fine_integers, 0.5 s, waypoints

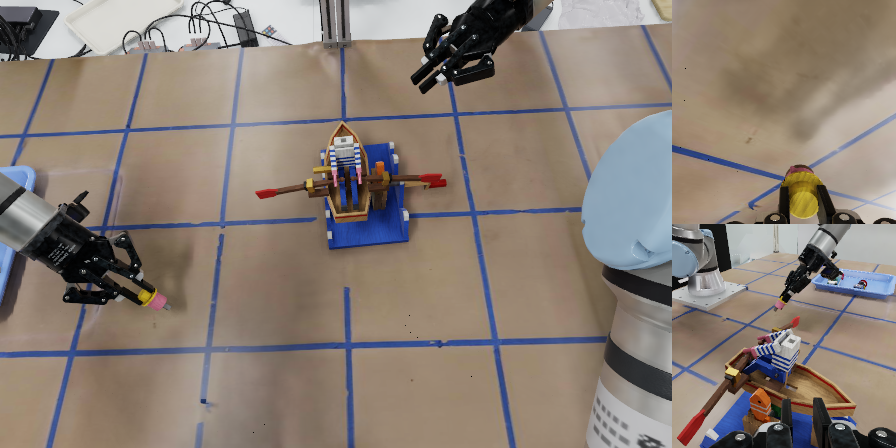R 682 -136 222, -46 78 -43, 86 50 0, 19. L 398 335 77, -36 -57 -74, 71 -68 18, 23. Camera 226 -16 698, 41 4 -91, -2 -100 -5
68193,-13605,22249,-10325,-17980,-6541,1883,39803,33484,7703,24160,9382,-8015,2260

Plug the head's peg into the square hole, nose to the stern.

68158,-13587,22273,-10293,-17968,-6548,1910,53635,24841,16020,23280,20052,-7569,0
